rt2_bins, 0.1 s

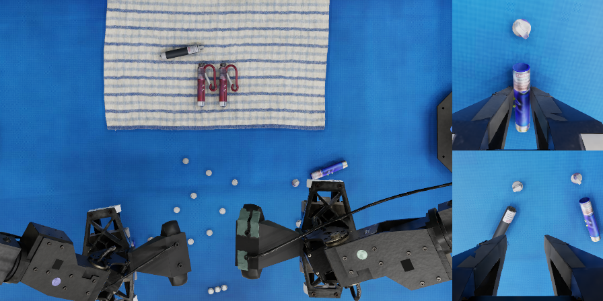R -139 -150 105, 1 -2 -100, 100 -5 1, 29. L -180 153 14, 1 1 -100, -99 -16 -1, 12. Camera -20 -14 860, 0 -1 -100, -2 -100 1

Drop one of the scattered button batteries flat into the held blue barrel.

0 128 128 128 128 128 128 130 130 127 136 116 126 128 255
